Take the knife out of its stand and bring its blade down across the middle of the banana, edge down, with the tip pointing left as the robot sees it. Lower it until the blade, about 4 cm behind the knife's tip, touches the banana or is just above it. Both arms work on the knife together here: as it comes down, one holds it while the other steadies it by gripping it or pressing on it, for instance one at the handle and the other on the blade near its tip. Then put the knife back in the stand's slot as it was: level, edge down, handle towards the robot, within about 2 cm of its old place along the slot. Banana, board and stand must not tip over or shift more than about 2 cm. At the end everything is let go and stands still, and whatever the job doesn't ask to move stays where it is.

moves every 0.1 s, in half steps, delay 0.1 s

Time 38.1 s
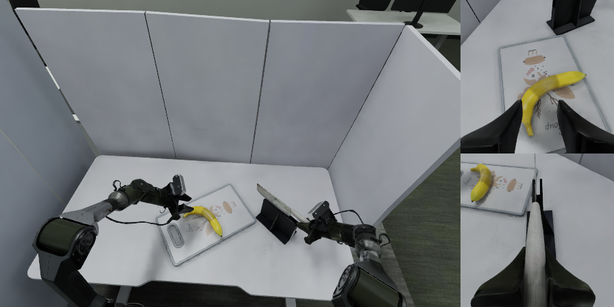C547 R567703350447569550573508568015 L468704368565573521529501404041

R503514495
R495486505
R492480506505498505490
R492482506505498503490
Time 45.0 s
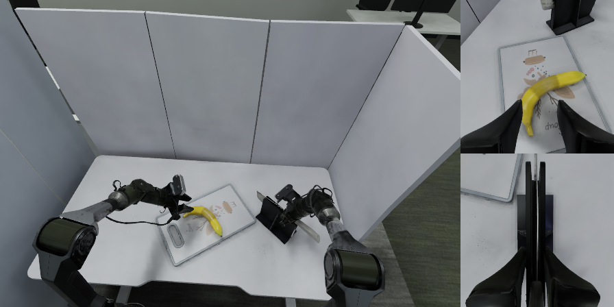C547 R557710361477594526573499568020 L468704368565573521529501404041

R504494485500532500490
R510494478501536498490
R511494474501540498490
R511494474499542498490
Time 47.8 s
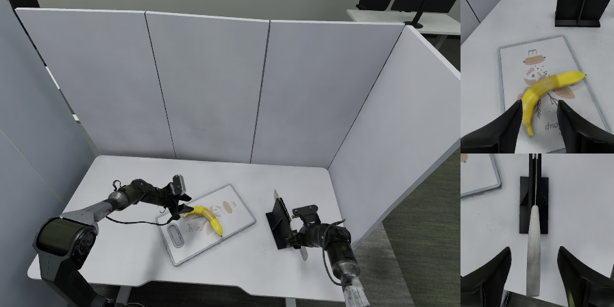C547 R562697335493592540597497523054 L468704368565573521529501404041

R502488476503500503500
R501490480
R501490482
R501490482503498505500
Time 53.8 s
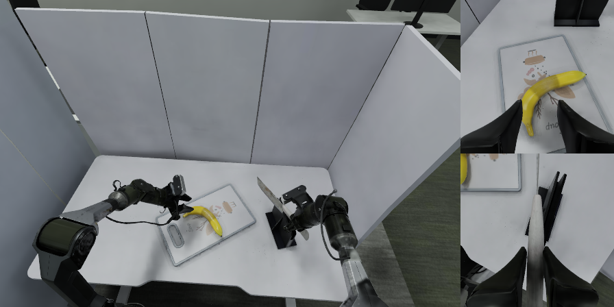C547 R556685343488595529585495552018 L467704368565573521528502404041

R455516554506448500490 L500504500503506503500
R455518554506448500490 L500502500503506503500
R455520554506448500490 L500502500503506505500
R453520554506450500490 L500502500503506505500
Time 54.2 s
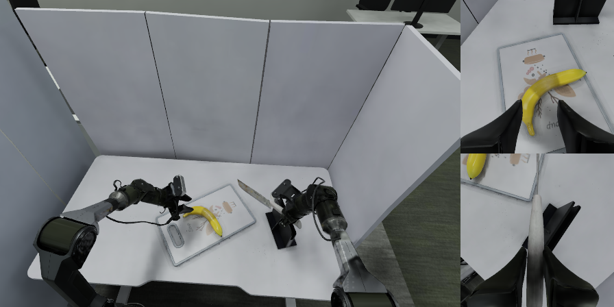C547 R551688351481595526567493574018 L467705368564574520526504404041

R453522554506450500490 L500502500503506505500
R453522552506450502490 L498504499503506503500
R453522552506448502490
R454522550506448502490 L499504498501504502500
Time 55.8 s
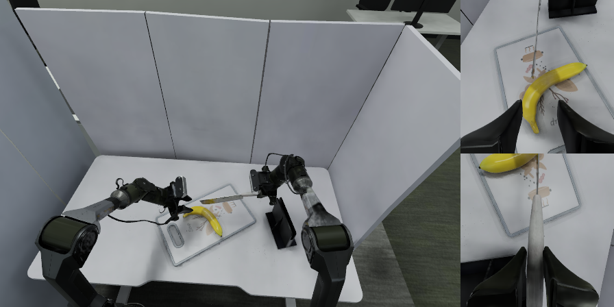C547 R533698380466593513487482597018 L467706368562576519519508402041

R478510505497484503490
R482508499497488505490
R486506496495492505490
R489506493495496505490
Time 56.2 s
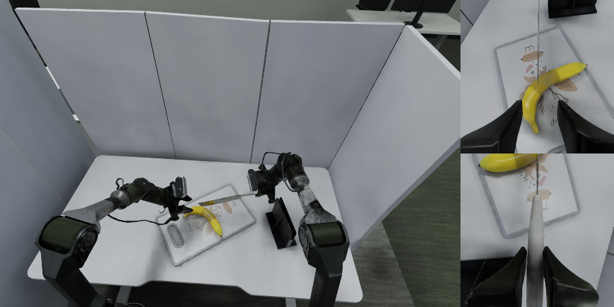C547 R531699382465593511480481596018 L467706368562576519519508402041

R491504494495498505490
R492504492495498505490
R492506492495498505490
R493504494
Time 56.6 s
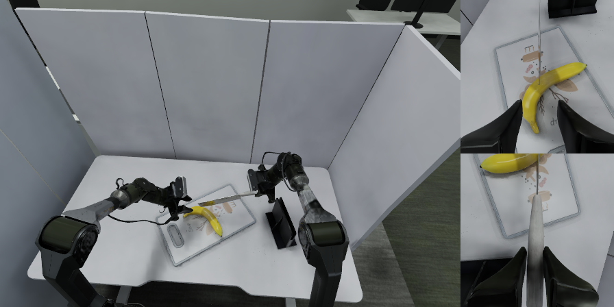C547 R531699381464593510479482596018 L467706368562576519519508402041

R495504497
hold
hold
hold
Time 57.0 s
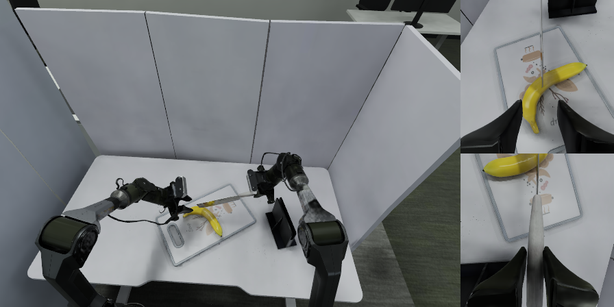C547 R530700381463593508479483596018 L467706368562576519519509402041

hold
L516502502500500500495
L532502504500500500495
L550502507500500500492
L557502513501498502493
L549502517501494502488
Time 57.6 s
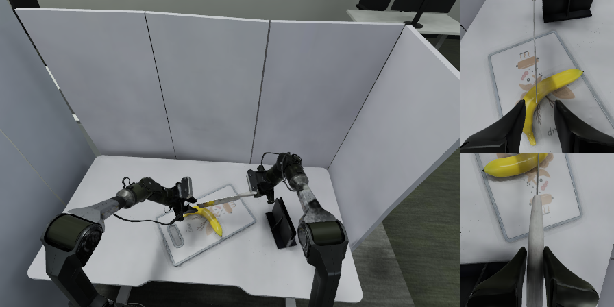C547 R530700381463592508479483596018 L473706368563576516515508402032

L541502517502494501491
L525502515500494500490
L513500512500494500493
L503498511500494500481
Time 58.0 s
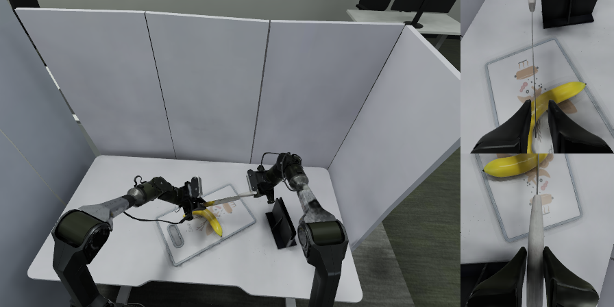C547 R530700381463592508479483596018 L480707369562577516515508401018

L499498510502494501483
L498500506
hold
hold
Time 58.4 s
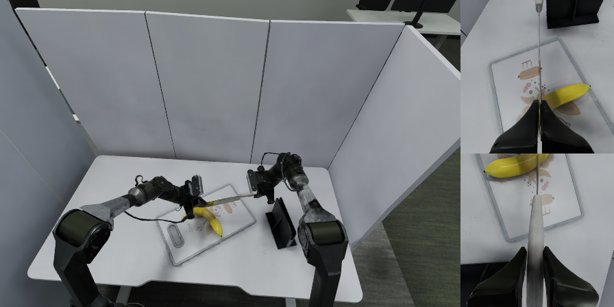C547 R530700381463593508480484597018 L480707370562577518517509402002

hold
R500508506502496501490 L500510500500496500499
R499518510500492500490 L502520501498494499499
R498530516500488500490 L502532499498490499499
R499536520501486498490 L504538499498488499499
R499532518501486498490 L505536497499488498500
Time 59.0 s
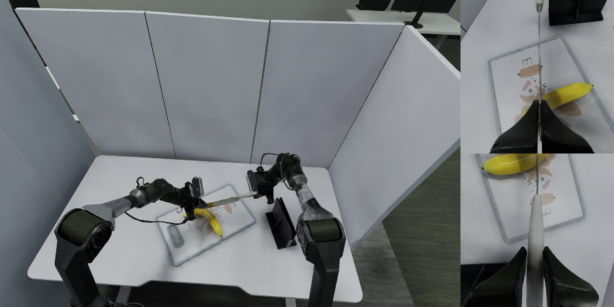C547 R530703382462592506477485596018 L480710370561577520521508403001

R501520513502490499490 L504524499499492498499
R499516510502492499490 L502518499499494498500
R499514512502492499490 L502516501499494498500
R499514512502492501490 L502516501498494499500
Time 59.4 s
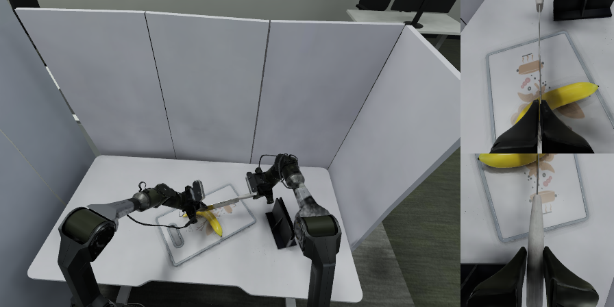C547 R530707384462593504473485595018 L481714370560577522525508404001

R499516512500492500490 L501518498498492499500
R500514508500492500490 L501516496498494499500
R500512508501494498490 L501516496499494498500
R500512506501494498490 L503514497499494498500
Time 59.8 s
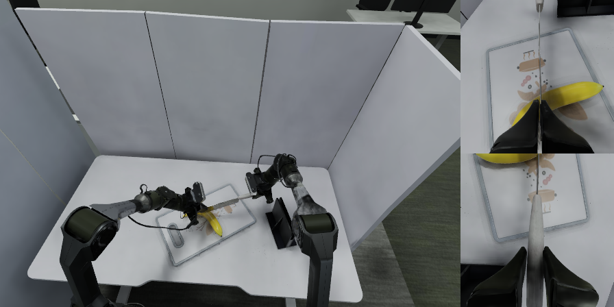C547 R529710386462592503470485594018 L481717370559577524528508404001

R501508504 L502510499
L501504498
hold
hold
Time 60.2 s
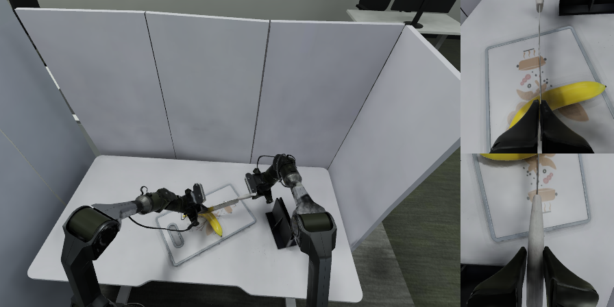C547 R529711387462592502468485594018 L481718370559577525530509405001

hold
hold
hold
L501500498498500499515
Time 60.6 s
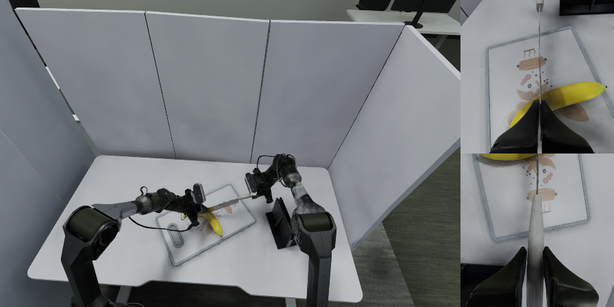C547 R529711387462593502468485594018 L481718370559577526530509405001

L501500498498500499515
L501500498498500499511
hold
hold
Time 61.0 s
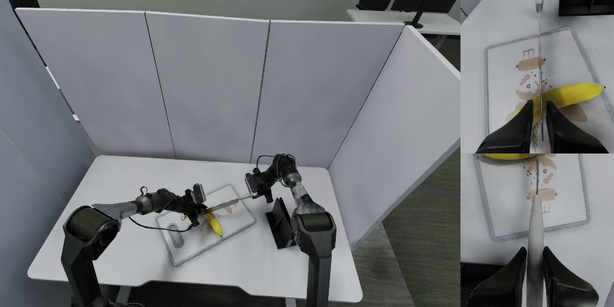C547 R529711387462593502467484593018 L481718370559577525530508405015

hold
R503484490498508499490 L486488496499496502524
R506468483498514499490 L473476493498490506524
R512444470498524499490 L451466483498480508513
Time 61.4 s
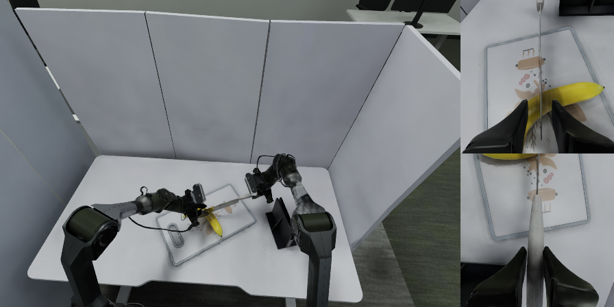C547 R530711386463593502468485593018 L481718369558577525532506405033

R516428461499530502490 L434460477500472508500
R521426458498536501490 L423464472500464508500
R526432457498540501490 L418468473502460509500
R523450467498534501490 L431474480502464507500
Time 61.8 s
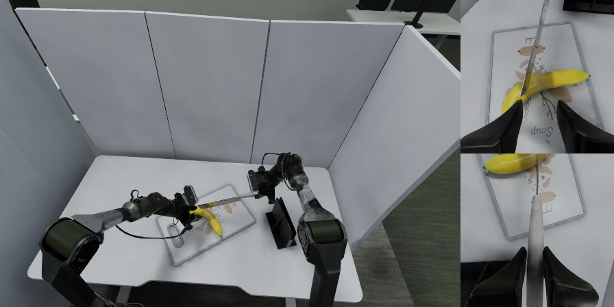C547 R531700380464593507482485597018 L472712363552581529544504410040

R527458468498536501490 L434476477505464505505
R531460467498538501490 L431476472505462505505
R528466472498536501490 L440478476505466503500
R530464473498538501490 L442478468505466503500
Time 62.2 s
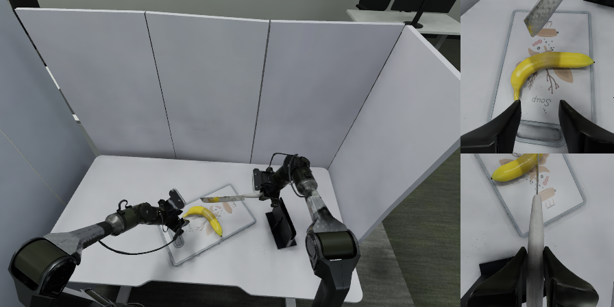C547 R535693373466593511499488599018 L461709357542583537561504421044

R533464467498542501490 L442476462505464503500
R529474477499534502490 L456478472506472502500
R532474473499538502490 L464482478506478502505
R535474470499542502490 L471484478504482499505
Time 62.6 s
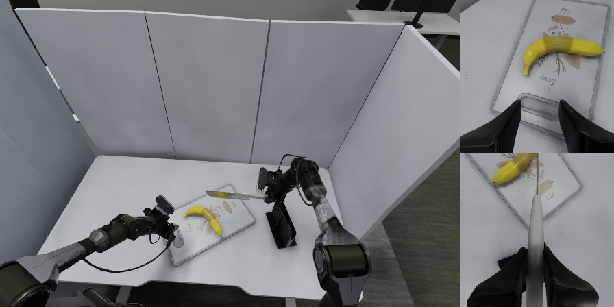C547 R539687367468594515517490598018 L453707351532584544574506433046

R538472464499550502490 L479488484502486499500
R540474465501554502490 L489492493504494501500
R542478465501554502490 L498492501
R542482465501554502490 L499492502
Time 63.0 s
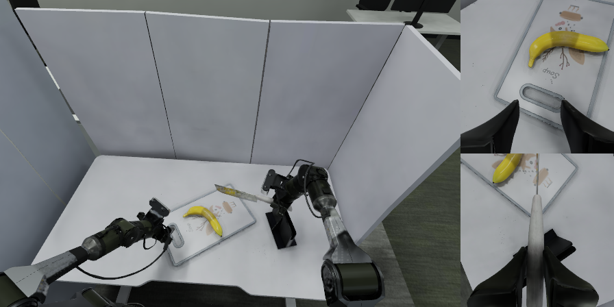C547 R544684359473594519540493591018 L450706348529584546579506439049

R542488465501552502490 L501492502
R542490465503552505490 L501492502
R542494465503552505490 L501494502
R544496466503554503490 L501496502
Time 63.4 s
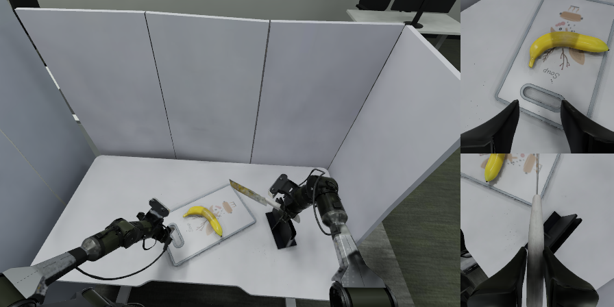C547 R549682350478595523563496577018 L449706348529584546579507439049

R543500468503554503490 L501496502
R543502468505554503490 L501498502
R542504467505552503490 L501498502
R539506471505548503490 L501498502
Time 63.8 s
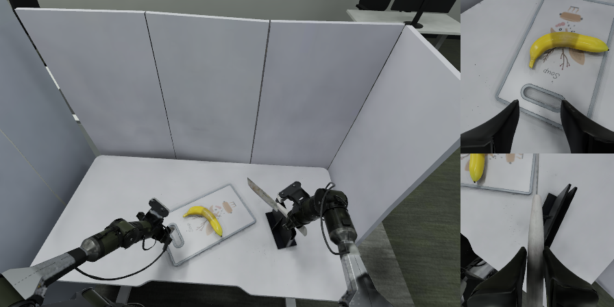C547 R555682342484595527582498557018 L449705348529584547579508439049

R532504481506536502490
R526504488506530502490
R523502491508526502490
R522502493508526502490
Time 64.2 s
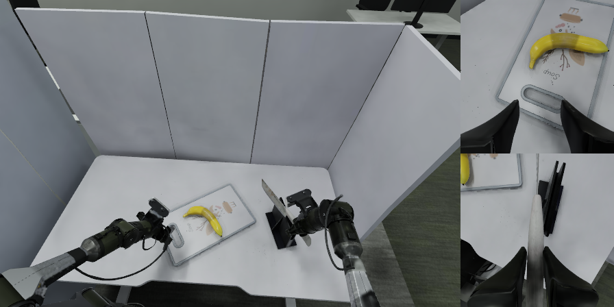C547 R558684337488595528591499541018 L450705348529583547579508439049

R521502497508522500490
R518500501506518500490
R516500500506516500490
R517500498508518500490
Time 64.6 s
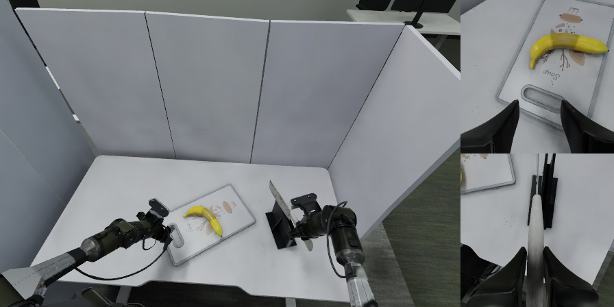C547 R560684334490595529595500532018 L450705348529583547579508439049

R517502496508518500490
R516500502508514500490
R512498509506510500490
R509496513506506500490
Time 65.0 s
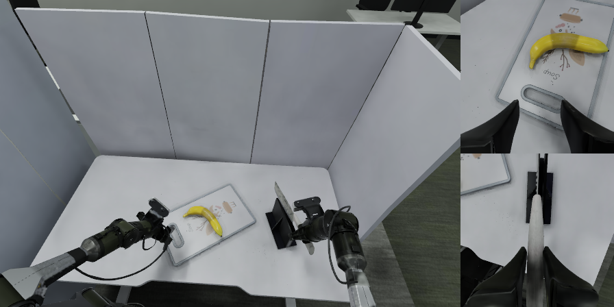C547 R561685332492595530597500525018 L450705348529583547579508439049

R507496512507504498490
R507496512507504498490
R507496512506504500490
R506496510506502500490
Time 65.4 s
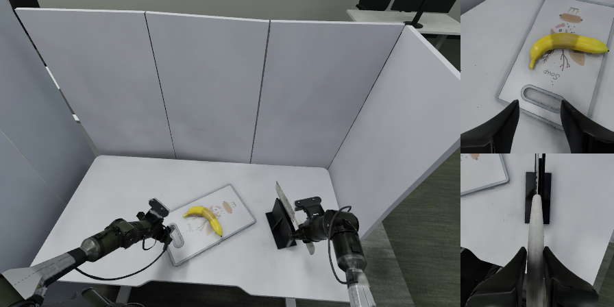C547 R561685332493595531597500524018 L450705348529583547579508439049

R502498507
R501498504
hold
hold
